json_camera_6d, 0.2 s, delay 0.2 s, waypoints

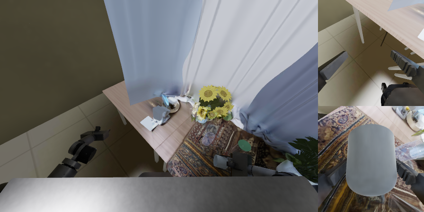R 389 350 675, -46 19 87, 26 -91 33, 68. L -428 190 838, -1 -8 100, 100 -3 0, 78. Base. Camera 870, 0 -66 -75
{"right": {"position": [0.389, 0.350, 0.675], "rotation": [-0.850, -0.379, -0.367, 0.262, -0.907, 0.331], "gripper": 0.068}, "left": {"position": [-0.428, 0.190, 0.838], "rotation": [-0.034, -0.996, -0.080, 0.999, -0.035, 0.002], "gripper": 0.078}, "base": [0.000, 0.000, 0.000]}

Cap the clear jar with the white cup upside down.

{"right": {"position": [0.388, 0.296, 0.689], "rotation": [-0.915, 0.211, -0.344, -0.220, -0.976, -0.014], "gripper": 0.027}, "left": {"position": [-0.427, 0.190, 0.838], "rotation": [-0.032, -0.996, -0.078, 0.999, -0.033, 0.003], "gripper": 0.077}, "base": [0.000, 0.000, 0.000]}
